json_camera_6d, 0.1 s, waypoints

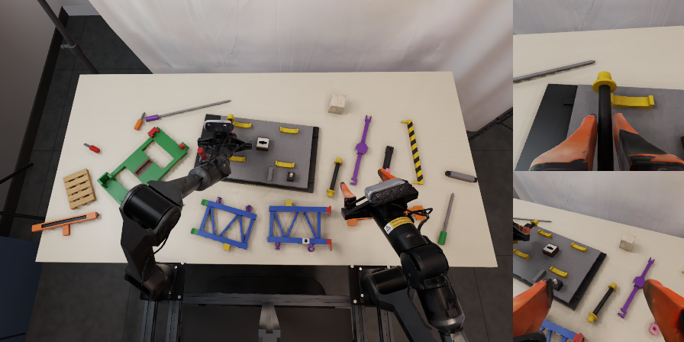R 248 25 715, -21 -63 75, 96 -29 3, 91. L -90 -124 996, 8 -56 82, 100 6 -5, 13. Camera 980, -3 -33 -94
{"right": {"position": [0.248, 0.025, 0.715], "rotation": [-0.195, -0.723, -0.662, 0.957, -0.288, 0.033], "gripper": 0.091}, "left": {"position": [-0.090, -0.124, 0.996], "rotation": [0.020, -0.823, -0.567, 0.997, 0.059, -0.051], "gripper": 0.013}}

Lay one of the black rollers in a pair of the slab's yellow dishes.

{"right": {"position": [0.248, 0.025, 0.715], "rotation": [-0.194, -0.719, -0.667, 0.957, -0.288, 0.032], "gripper": 0.091}, "left": {"position": [-0.063, -0.117, 0.987], "rotation": [0.037, -0.788, -0.615, 0.995, 0.088, -0.053], "gripper": 0.000}}
